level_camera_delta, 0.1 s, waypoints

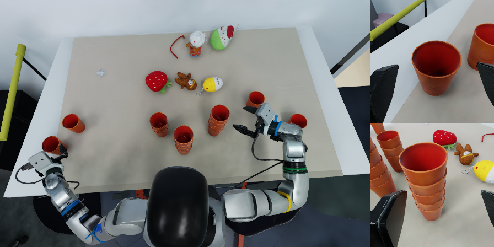R 198 684 301, -78 37 49, 54 2 84, 81. L -512 771 200, -52 35 78, 83 -1 55, 81. Camera 872, 0 93 38, 100 0 0

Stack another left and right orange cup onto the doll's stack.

R547531541502540500501 L500500500499500500501
